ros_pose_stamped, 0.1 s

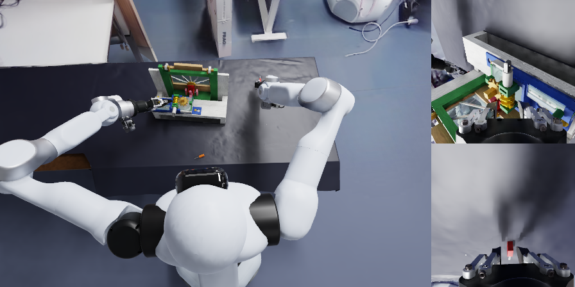R 697 -311 21, 65 -6 -76, 10 99 1, 25. L 552 151 151, 40 -71 -58, 12 67 -74, 34. Camera -28 -21 1167, 34 -2 -94, -9 -100 -1
right_pose: {position: {x: 0.6969, y: -0.3109, z: 0.0210}, orientation: {x: 0.050, y: 0.937, z: -0.014, w: 0.346}}
right_gripper: {position: 0.0254}
left_pose: {position: {x: 0.5519, y: 0.1514, z: 0.1511}, orientation: {x: -0.028, y: 0.889, z: -0.407, w: 0.210}}
left_gripper: {position: 0.0344}

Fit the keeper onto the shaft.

right_pose: {position: {x: 0.7028, y: -0.3101, z: 0.0163}, orientation: {x: 0.050, y: 0.937, z: -0.013, w: 0.347}}
right_gripper: {position: 0.0261}
left_pose: {position: {x: 0.5519, y: 0.1512, z: 0.1513}, orientation: {x: -0.028, y: 0.889, z: -0.407, w: 0.210}}
left_gripper: {position: 0.0341}
